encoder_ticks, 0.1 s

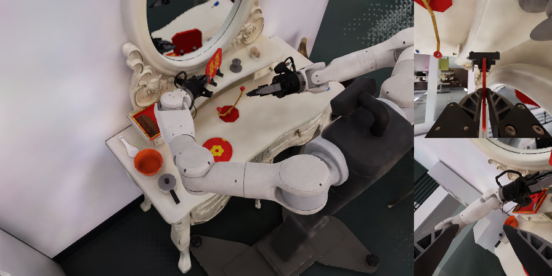R joints -13 -21 -17 -121 121 -7 30, 359 6 410, 32 94 9, 59 -12 -80, 74. L joints 14 -51 4 -61 106 5 43, 588 37 327, 35 -89 -28, 93 37 0, 5. Camera -124 614 1357, 41 -33 -85, -63 -77 0
1898,1809,1850,672,3422,1974,2390,74,2212,1464,2093,1359,3259,2108,2543,5

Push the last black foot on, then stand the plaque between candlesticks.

1898,1809,1850,672,3422,1974,2390,75,2216,1457,2093,1372,3259,2113,2547,0
